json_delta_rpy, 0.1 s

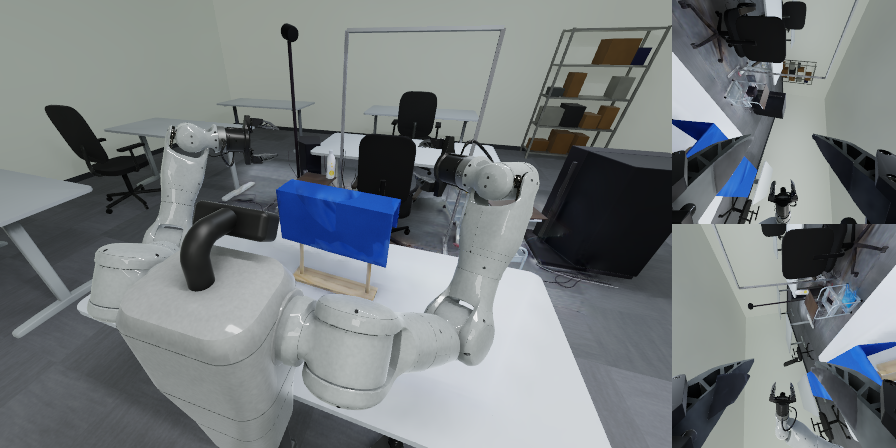R 541 -237 517, 70 70 -15, -23 2 -97, 77. L 581 230 519, 74 -65 -18, 22 -2 98, 77. Camera -225 -255 773, 80 27 -53, 32 -95 0

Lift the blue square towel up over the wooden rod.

{"done": true}
